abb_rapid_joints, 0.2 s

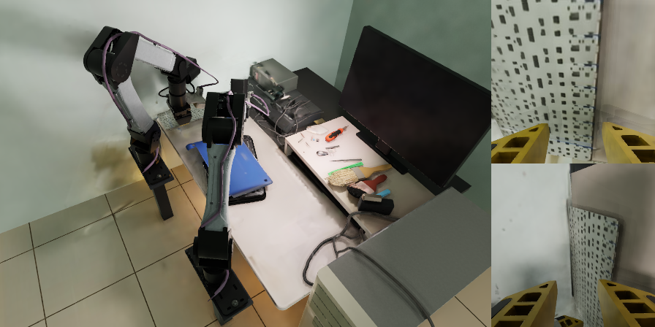R joints 52 141 99 11 -32 74, 318 322 51, 3 90 -44, -4 -44 -90, 34. L joints 30 79 39 -46 -9 33, 170 357 26, -2 18 -98, -6 -98 -17, 43. Camera -123 -568 787, 36 58 -73, 84 -53 -1
T_ROB_R: MoveAbsJ [52.2,140.8,99.1,10.7,-31.5,73.6], vmax, fine, tool0;
T_ROB_R: g_MoveTo 34.1;
T_ROB_L: MoveAbsJ [29.6,78.8,38.7,-46.0,-9.4,33.0], vmax, fine, tool0;
T_ROB_L: g_MoveTo 43.1;

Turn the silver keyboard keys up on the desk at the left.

T_ROB_R: g_MoveTo 32.8;
T_ROB_L: MoveAbsJ [29.1,79.5,37.4,-42.8,-9.4,32.0], vmax, fine, tool0;
T_ROB_L: g_MoveTo 43.6;
